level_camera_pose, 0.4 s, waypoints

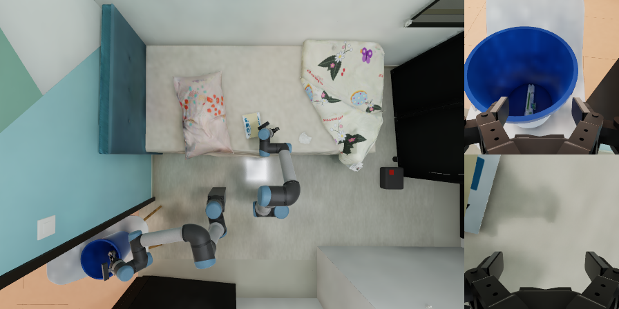R 312 1691 182, 37 92 13, 79 -38 48, 85. L -782 1347 -669, -70 71 -9, -12 0 99, 68. Camera 1774, 0 100 0, 100 0 0
R578923296537592513579462548085 L305837083430571491488500599068

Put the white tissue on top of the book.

R620923288516598508567483572085
